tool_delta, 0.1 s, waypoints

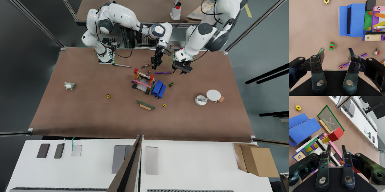R 91 726 519, -31 58 -75, -72 -66 -21, 26. L 276 663 427, -7 99 -8, -90 -2 44, 49. Camera 1053, 0 95 31, 100 0 0

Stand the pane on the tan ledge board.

R514530490510495518499 L481453509503496499501
